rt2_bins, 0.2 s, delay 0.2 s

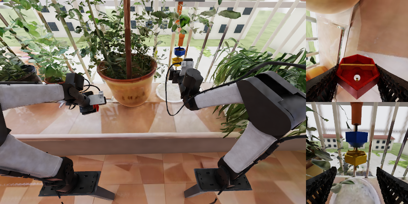R 472 -180 257, 100 0 10, 0 -100 0, 87. L 362 319 82, 51 0 -86, -83 -27 -49, 72. Camera -89 -15 568, 70 -2 -72, -2 -100 1

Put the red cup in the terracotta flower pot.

0 127 128 128 128 127 127 17 115 90 130 98 126 158 172
